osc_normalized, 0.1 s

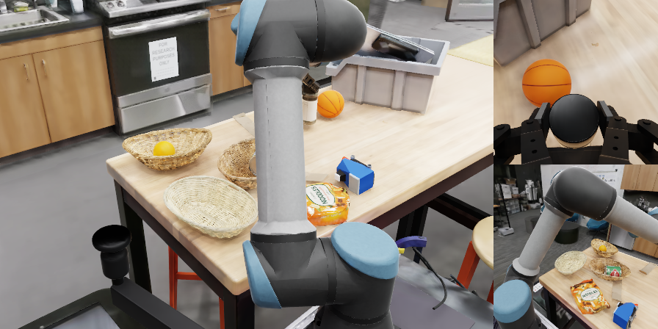R 520 -505 139, -31 -65 -70, -91 42 1, 44. Camera -331 629 701, 60 -61 -51, -71 -70 0

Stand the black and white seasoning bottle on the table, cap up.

[0.000, 0.000, -0.006, 0.000, 0.000, 0.000, 0.74]
